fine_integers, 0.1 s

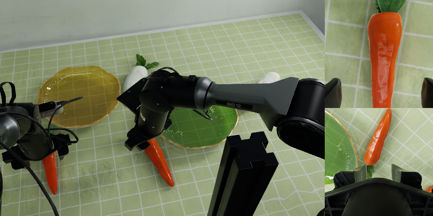R 291 30 96, 23 9 -97, -59 81 -6, 49. L 304 279 66, 23 4 -97, 15 -99 -1, 69. Camera -178 91 757, 64 -14 -76, -21 -98 0
29055,2991,9647,-9103,27489,205,4925,30379,27920,6612,-30876,-2376,-3631,6910

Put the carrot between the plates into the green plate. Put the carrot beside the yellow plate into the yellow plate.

27355,1138,9825,-6140,28890,359,4956,30670,27917,6826,-30882,-2220,-3771,7002
